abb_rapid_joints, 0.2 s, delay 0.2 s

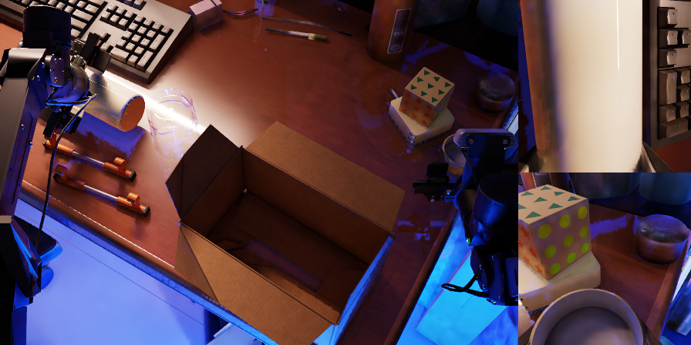R joints 4 119 53 52 4 0, 534 -278 43, 95 0 -30, 0 -100 0, 59. L joints 1 151 149 -53 2 -63, 635 310 60, 54 -1 -84, 75 -44 49, 65. Camera -5 6 874, 52 3 -86, 2 -100 -2
T_ROB_R: MoveAbsJ [4.0,119.5,52.6,51.5,4.2,0.3], vmax, fine, tool0;
T_ROB_R: g_MoveTo 58.8;
T_ROB_L: MoveAbsJ [1.5,151.3,148.6,-52.8,2.1,-62.7], vmax, fine, tool0;
T_ROB_L: g_MoveTo 64.6;

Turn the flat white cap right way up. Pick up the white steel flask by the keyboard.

T_ROB_R: g_MoveTo 18.3;
T_ROB_L: MoveAbsJ [1.5,150.3,147.4,-51.5,1.8,-63.0], vmax, fine, tool0;
T_ROB_L: g_MoveTo 23.6;
